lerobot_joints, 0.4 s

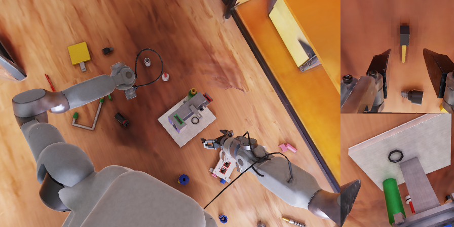R joints 12 43 -97 104 -95 15 -8, 362 -71 170, 18 50 -85, -76 62 20, 97. L joints 39 -38 27 -81 58 0 59, 432 417 80, 23 26 -94, -78 62 -1, 34. Camera 122 3 1427, 19 10 -98, 46 -89 0
{"right_j1.pos": 12.0, "right_j2.pos": 42.8, "right_j3.pos": -96.8, "right_j4.pos": 103.6, "right_j5.pos": -95.0, "right_j6.pos": 14.7, "right_j7.pos": -7.7, "right_grip.pos": 96, "left_j1.pos": 38.9, "left_j2.pos": -38.1, "left_j3.pos": 27.4, "left_j4.pos": -80.6, "left_j5.pos": 57.7, "left_j6.pos": 0.5, "left_j7.pos": 58.8, "left_grip.pos": 34}

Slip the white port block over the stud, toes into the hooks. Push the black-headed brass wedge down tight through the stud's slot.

{"right_j1.pos": 12.3, "right_j2.pos": 44.8, "right_j3.pos": -95.9, "right_j4.pos": 101.8, "right_j5.pos": -77.3, "right_j6.pos": 23.1, "right_j7.pos": -16.6, "right_grip.pos": 96, "left_j1.pos": 38.9, "left_j2.pos": -38.1, "left_j3.pos": 27.4, "left_j4.pos": -80.6, "left_j5.pos": 57.7, "left_j6.pos": 0.5, "left_j7.pos": 58.7, "left_grip.pos": 33}
